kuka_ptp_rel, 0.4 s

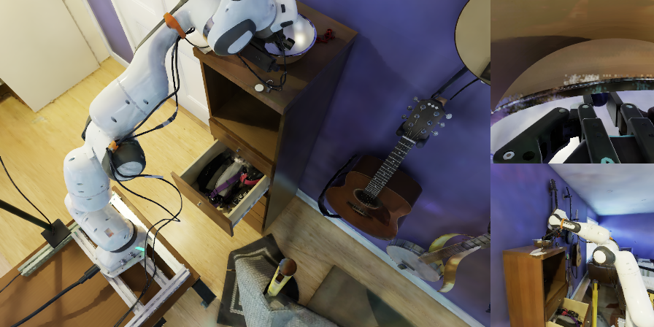R joints 1 19 -17 -55 15 106 -15, 736 -108 633, 56 3 -83, -5 100 0, 20. Camera 108 -554 1327, 33 31 -89, 69 -72 0

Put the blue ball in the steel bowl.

PTP_REL {A1 -0.21, A2 0.46, A3 0.06, A4 0.90, A5 0.09, A6 -0.81, A7 0.12}
GRIP(38.4)
